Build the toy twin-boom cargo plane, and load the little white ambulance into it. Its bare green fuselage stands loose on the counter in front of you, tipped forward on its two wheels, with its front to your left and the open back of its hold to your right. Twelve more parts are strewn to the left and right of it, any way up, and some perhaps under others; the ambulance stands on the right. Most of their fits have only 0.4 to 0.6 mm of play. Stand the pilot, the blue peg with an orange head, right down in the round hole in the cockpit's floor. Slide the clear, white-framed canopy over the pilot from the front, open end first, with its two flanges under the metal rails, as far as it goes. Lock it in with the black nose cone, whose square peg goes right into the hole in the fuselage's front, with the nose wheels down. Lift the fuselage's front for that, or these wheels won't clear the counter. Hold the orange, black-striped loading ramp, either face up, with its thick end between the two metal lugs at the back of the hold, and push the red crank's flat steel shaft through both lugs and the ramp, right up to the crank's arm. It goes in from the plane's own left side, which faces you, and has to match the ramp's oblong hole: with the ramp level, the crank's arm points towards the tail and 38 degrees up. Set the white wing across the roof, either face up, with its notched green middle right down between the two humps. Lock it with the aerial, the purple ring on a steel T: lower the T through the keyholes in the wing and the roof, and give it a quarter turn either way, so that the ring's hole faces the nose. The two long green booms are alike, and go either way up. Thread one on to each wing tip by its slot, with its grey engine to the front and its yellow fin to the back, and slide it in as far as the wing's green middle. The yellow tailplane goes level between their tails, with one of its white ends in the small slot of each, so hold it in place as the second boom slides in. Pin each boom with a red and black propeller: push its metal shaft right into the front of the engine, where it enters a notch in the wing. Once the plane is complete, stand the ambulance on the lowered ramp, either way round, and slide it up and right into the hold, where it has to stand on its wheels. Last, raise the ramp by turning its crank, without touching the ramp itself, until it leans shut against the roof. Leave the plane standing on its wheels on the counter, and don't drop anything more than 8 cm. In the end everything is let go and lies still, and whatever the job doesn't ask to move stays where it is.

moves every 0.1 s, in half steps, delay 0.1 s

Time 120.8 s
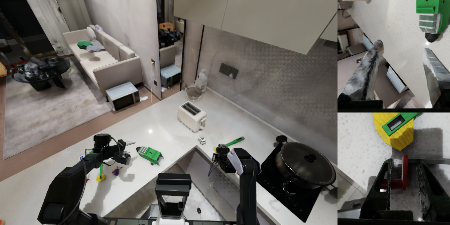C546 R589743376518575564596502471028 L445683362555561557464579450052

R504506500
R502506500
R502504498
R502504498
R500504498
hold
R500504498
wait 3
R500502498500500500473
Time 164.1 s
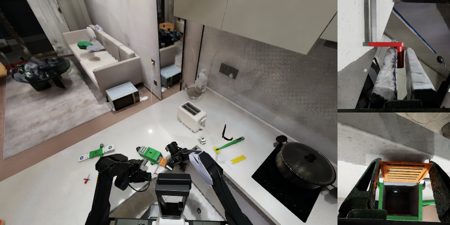C546 R494740362459589520455499411054 L478735340576559526565432466011

L500500506500500500507
L502500508
L507500512
L509500515
L509500519
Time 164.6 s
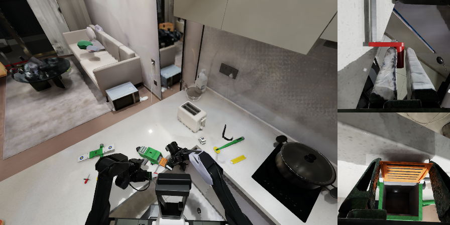C546 R494740362459589520455499411054 L479736342576559526565432466012

L507502520
L507502520
L509502521
L509502521
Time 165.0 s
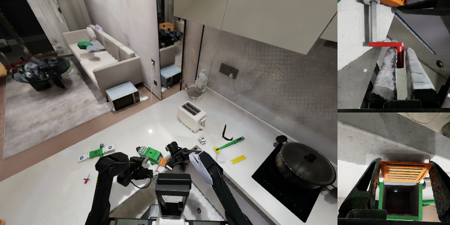C546 R494740362459589520455499411054 L481735345576559526565432466012

L509502519
L509502519
L509502521
L509502521
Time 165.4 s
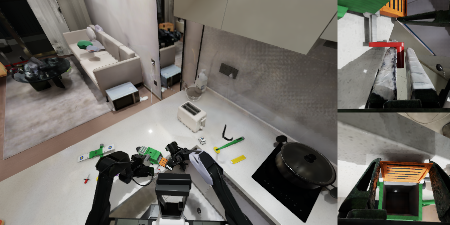C546 R494740362459589520455499411054 L482735348576559526565432466012

L509502521
L509502521
L509502521
L509502521
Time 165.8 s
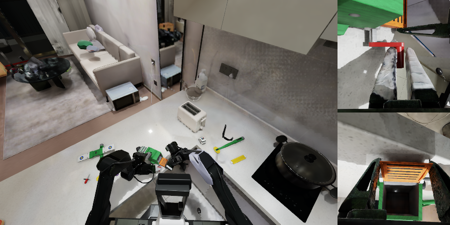C546 R494740362459589520455499411054 L484735351576559526565432466012

L509502519
L507502518
L505502514
L503502510
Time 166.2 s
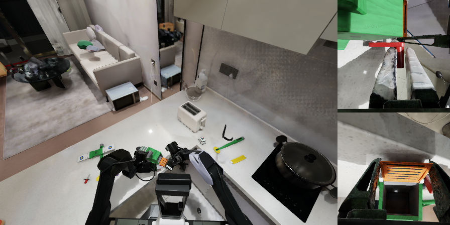C546 R494740362459589520454499411054 L485735354576559526565432466011

L502502506
L500502506
L500502506
L500502506
L502502504
L500502504
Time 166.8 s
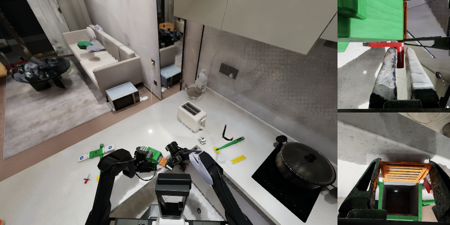C546 R494740363459589520454499411054 L486735354576559526565431466011

hold
hold
R500502498500500500514 L500502502500498502540
R500502498500500500513 L500502502500498502540
R500500500500500500510 L500500500500500500540
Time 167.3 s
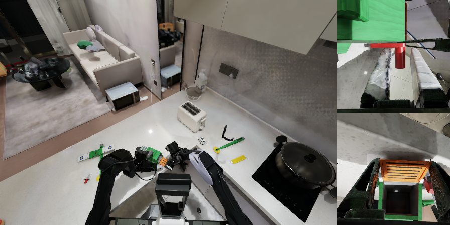C546 R494740363459589521454500411060 L486736355576560526565432466032

L500498498500500500524
L500500496498500500511
hold
L500500496
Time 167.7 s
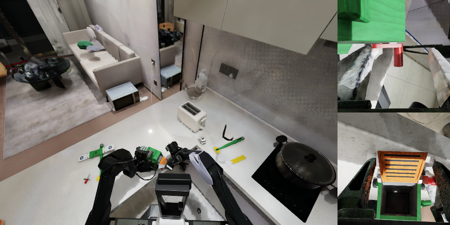C546 R495740363459589521454500411065 L486736356576559527565432466065

hold
hold
R502490500500502500500 L494496494498500498500
R506484498502504500500 L489492491498498496500
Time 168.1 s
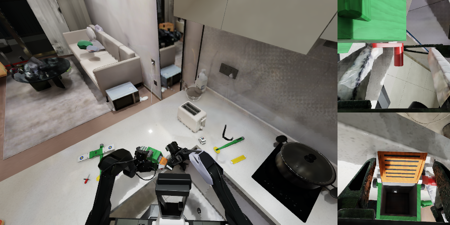C546 R495741363459589520454499411065 L486736355576560527565432467065

R516462493 L477478485496496492500
R521444489 L465466484494496492500
R537416490508504506500 L440460498490482503500
R551400489514510507500 L422462509485468511500
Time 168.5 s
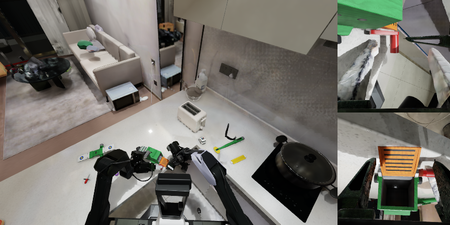C546 R498735360460589521453499412065 L481732353577558526564428472065

R571384486521514511500 L399470520481454519500
R583370485527516512500 L383478527477444523500
R591366481529518512500 L374484530475438525500
R593362480529518512500 L374484532477438525500
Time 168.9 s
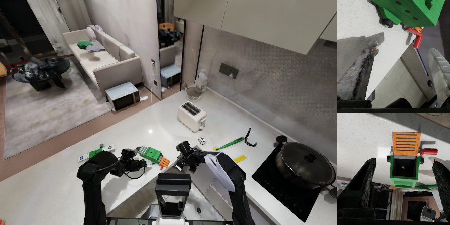C546 R510719356459585533446507416065 L461728355557573537577437507065

R593364478529518514500 L372488532480438527500
R593364480531518514500 L370490532480436527500
R589374479529516512500 L370494530482436527500
R585382477527514510500 L368494530482436527500
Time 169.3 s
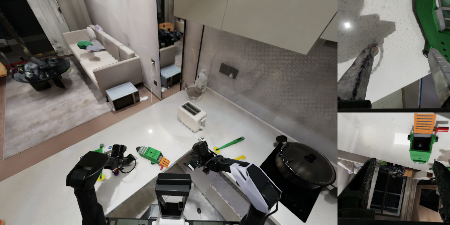C546 R527699352458576550437515424065 L436727361523588542575457550065

R563410482519510509500 L368498530484436529500
R543438487512508507500 L366504530484436531500
R522468493508504504500 L365510526484438531500
R510488495 L363512528486438533500
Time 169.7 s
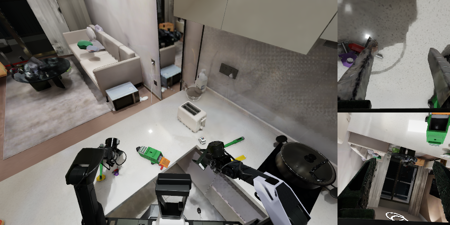C546 R537684350458568560431520430065 L410726366486593534551478583065

R504496498 L361514528486438535500
R502498498 L363518528486440535500
L363520526488444535500
L365522526490446537500
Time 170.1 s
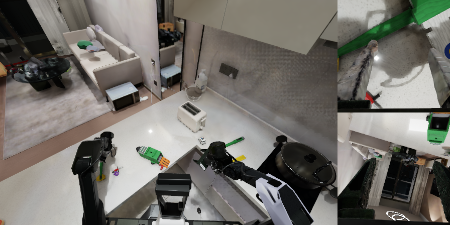C546 R538684349458567561431520430065 L384728371453587513515494599065

L371524524490452537500
L381526523490456535500
L401526518494466528500
L417524517495474524500
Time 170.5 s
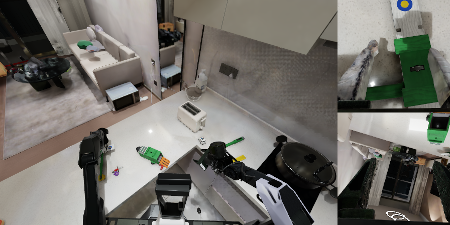C546 R538683349458567561431520430065 L360730375432573489484499599065

L439518512497482518500
L455516511499488512500
L474512504498494508500
L482508503500496506500
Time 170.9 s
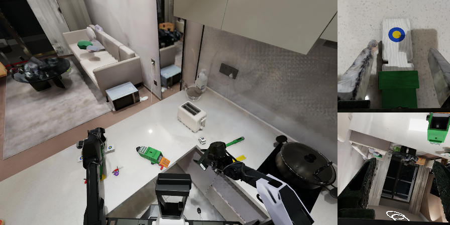C546 R538683349458567561431520430065 L350733378426564480473498596065

L492504498
L494502500
L496502498
L496504498
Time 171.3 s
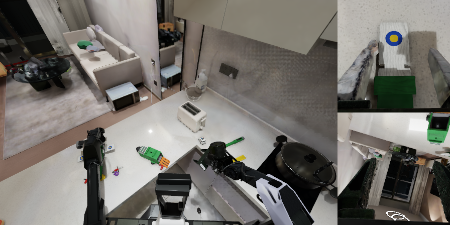C546 R538684349458567561431520430065 L348733378425563480472497596065

L498504496
L498504496
hold
hold
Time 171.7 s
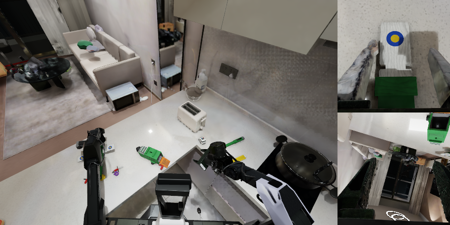C546 R538684349458567561431520430065 L348734378425563479472498596065

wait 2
L496504498
L494508494
L487514489494500500500
L481518485492500500500
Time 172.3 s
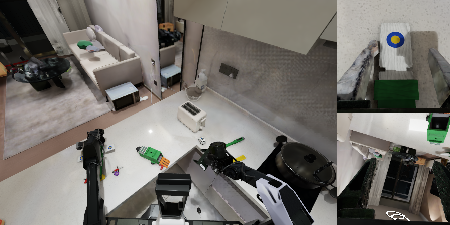C546 R538684349458567561431520430065 L347735377425562479471498596065

L477522485
L477530483
L479524485
L482514493
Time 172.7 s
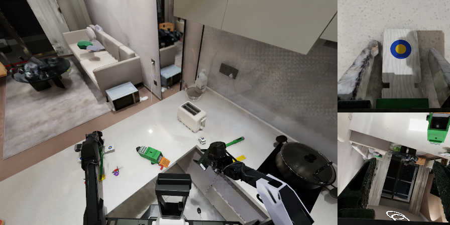C546 R538684349458567561431520430065 L343740374425562477471501596065

L488508497
L492506498
L498504498
hold
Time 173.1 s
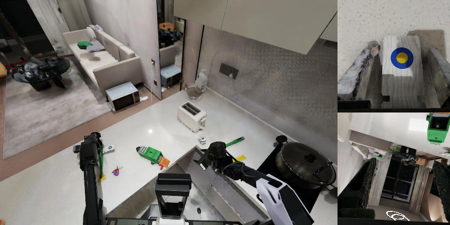C546 R538684349458567561431520430065 L340741374424561477471500596065

hold
hold
hold
L500500500498500498466
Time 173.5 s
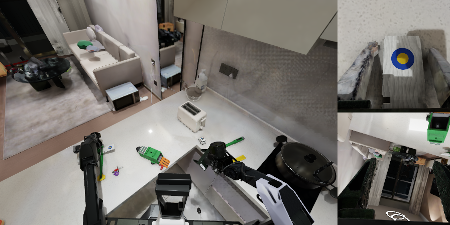C546 R538684349458567561431520430065 L340742373425561477471501596065

L500500500498500498466
L500500502500500500478
L500504498500500500489
L500502498500500500489
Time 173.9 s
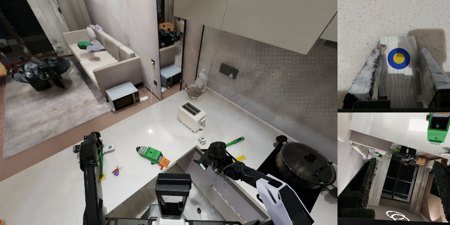C546 R538684349458567561431520430065 L340741374425562477471501596044

L500502498498500500489
hold
hold
hold
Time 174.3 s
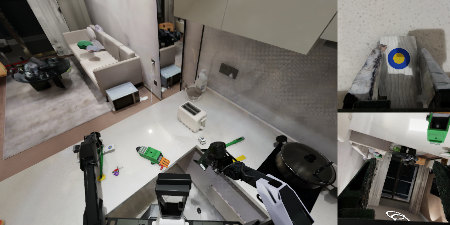C546 R538684349458567561431520430065 L340741374425562477471501596044

hold
L502494502
L504486504
L519466511500510502490
L531444522502518504490
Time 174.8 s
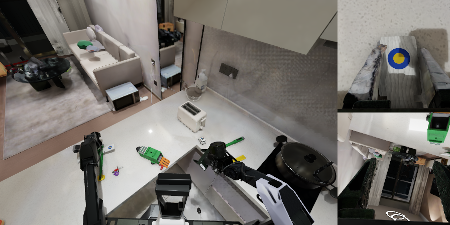C546 R538684349458567561431520430065 L341741373425561476472503596044

L565430542504534506490
L590428561509548510490
L612444565507556510490
L620460565505560510490
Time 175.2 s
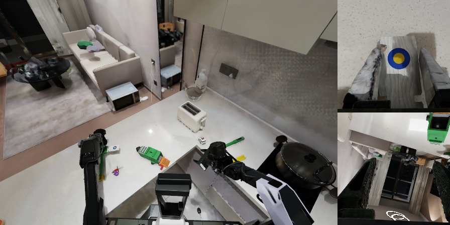C546 R538684349458567561431520430065 L352732381419558496496502600044

L622482567507560510490
L624498567506560508490
L620520563504558508490
L616532561506556508490
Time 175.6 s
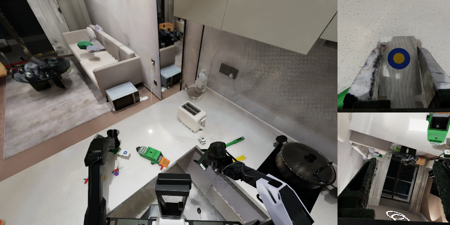C546 R538684349458567561431520430065 L374731394421553531537502593044

L593542549504546506490
L572552534502534504490
L541544518502518502490
L521530509502508500490
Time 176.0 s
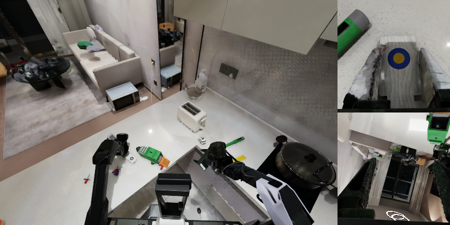C546 R538684349458567561431520430065 L390739403431549553561502579044

L510514505
L506506506
L506506502
L506506500
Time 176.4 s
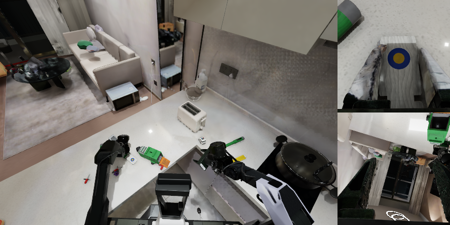C546 R538684349458567561431520430065 L391742404431548554563501578044

L506504500
L506504500
L506504500
L506504500
L506504500
L506504500
L506504500
L506504500
L504504500
L502504500
hold
